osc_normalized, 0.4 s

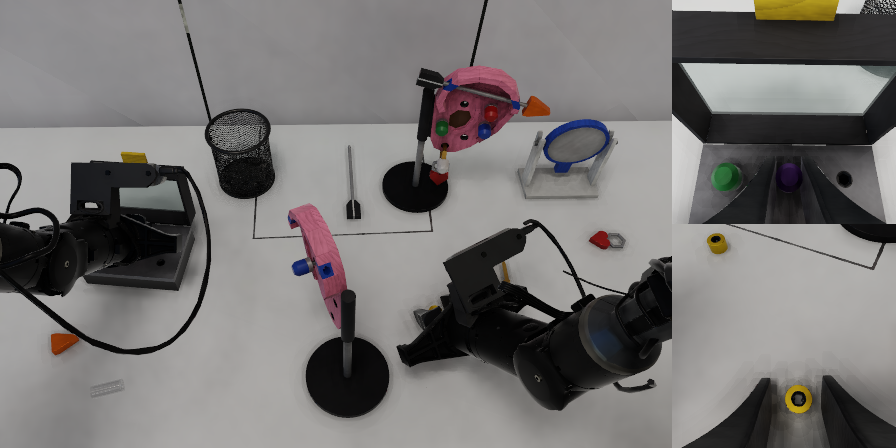R 349 -115 11, 63 33 -70, 47 -89 0, 31. L 452 262 46, 70 -7 -71, -10 -99 0, 15. Camera 2 0 623, 62 0 -78, -1 -100 -1

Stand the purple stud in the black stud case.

[0.000, 0.000, 0.000, 0.000, 0.000, 0.000, 0.39, 0.003, 0.000, 0.000, 0.017, 0.000, -0.003, 0.49]
